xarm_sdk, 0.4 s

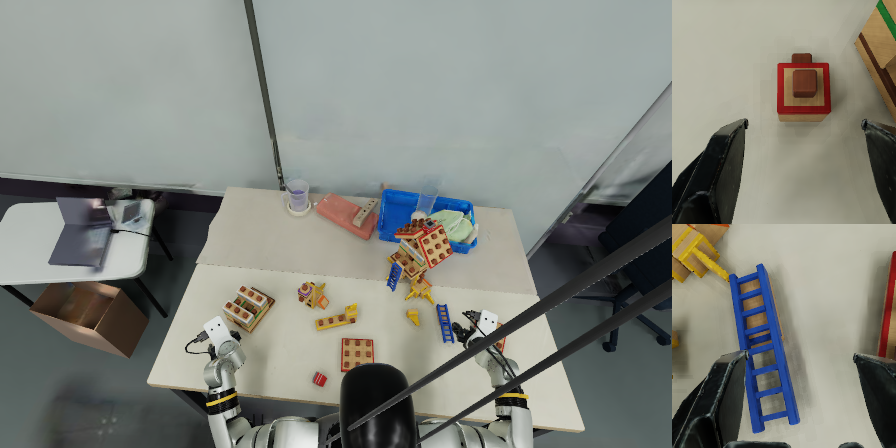R 325 -321 68, 73 1 -68, -22 -95 -24, 54. L 275 386 56, 54 45 -71, 63 -77 -1, 55. Camera -103 78 1016, 66 -1 -75, 2 -100 3
right.set_servo_cartesian([325.4, -320.9, 68.3, -160.4, -43.4, -26.7])
right.set_gripper_position(560)
left.set_servo_cartesian([275.4, 385.6, 56.0, -179.4, -44.4, 38.9])
left.set_gripper_position(569)

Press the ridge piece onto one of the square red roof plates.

right.set_servo_cartesian([326.9, -367.5, 59.8, -172.6, -44.0, -26.9])
right.set_gripper_position(561)
left.set_servo_cartesian([275.3, 385.6, 55.9, -179.4, -44.3, 38.9])
left.set_gripper_position(579)
